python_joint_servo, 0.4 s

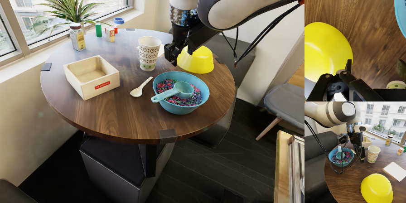R joints 8 10 -4 -109 -24 117 35, 600 -42 86, 1 -37 -93, 35 87 -34, 73. Camera 420 514 387, 33 -66 -67, -85 -52 10
arm.servo_j([0.136, 0.166, -0.071, -1.905, -0.421, 2.039, 0.613])
arm.gripper.move(0.073)

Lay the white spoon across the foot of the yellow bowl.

arm.servo_j([0.119, 0.365, -0.074, -1.579, -0.156, 1.842, 0.754])
arm.gripper.move(0.055)
